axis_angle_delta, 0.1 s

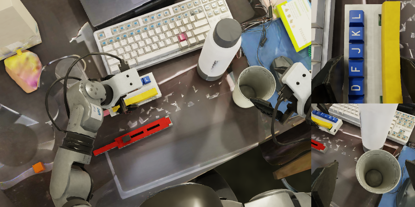R 228 -257 198, 66 44 -61, 53 -85 -4, 80. L 335 19 44, 5 -55 -83, -100 -9 0, 64. Camera 108 26 984, 19 -6 -98, -30 -95 0

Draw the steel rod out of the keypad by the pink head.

right position: -1.1 2.5 -0.2; rotation: -0.12 0.04 0.99 12.2
left position: -1.6 -0.6 3.2; rotation: -0.76 0.31 -0.57 1.1; gripper: 5.2
